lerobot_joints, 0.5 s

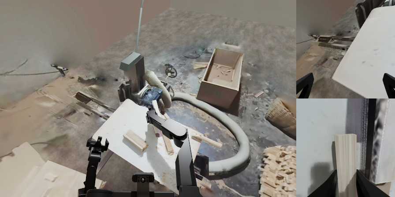R joints -82 3 103 -46 -93 -31 67, 629 -52 40, 21 -10 -97, 23 -96 14, 26. L joints 0 -26 12 122 9 -8 -53, 420 352 134, 94 14 -31, 1 -92 -39, 99. Camera -57 -37 1117, 66 2 -75, 1 -100 -2
{"right_j1.pos": -81.8, "right_j2.pos": 3.1, "right_j3.pos": 102.9, "right_j4.pos": -46.3, "right_j5.pos": -92.7, "right_j6.pos": -31.3, "right_j7.pos": 66.7, "right_grip.pos": 26, "left_j1.pos": -0.5, "left_j2.pos": -25.7, "left_j3.pos": 12.4, "left_j4.pos": 122.5, "left_j5.pos": 8.5, "left_j6.pos": -8.4, "left_j7.pos": -52.9, "left_grip.pos": 99}

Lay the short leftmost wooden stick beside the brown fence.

{"right_j1.pos": -80.1, "right_j2.pos": 2.4, "right_j3.pos": 103.4, "right_j4.pos": -42.4, "right_j5.pos": -92.2, "right_j6.pos": -28.5, "right_j7.pos": 65.5, "right_grip.pos": 10, "left_j1.pos": -0.5, "left_j2.pos": -25.7, "left_j3.pos": 12.4, "left_j4.pos": 122.5, "left_j5.pos": 8.5, "left_j6.pos": -8.4, "left_j7.pos": -52.9, "left_grip.pos": 99}
